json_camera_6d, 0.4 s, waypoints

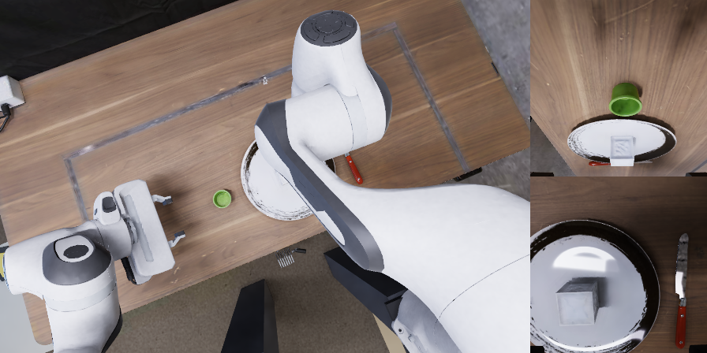R 100 -99 628, 8 30 95, 92 -38 4, 76. L -206 93 655, 69 -20 70, -38 -92 12, 69. Camera 817, 0 -12 -99
{"right": {"position": [0.100, -0.099, 0.628], "rotation": [-0.375, -0.874, 0.309, 0.924, -0.381, 0.045], "gripper": 0.076}, "left": {"position": [-0.206, 0.093, 0.655], "rotation": [-0.617, 0.350, 0.705, -0.385, -0.916, 0.118], "gripper": 0.069}}

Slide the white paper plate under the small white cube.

{"done": true}
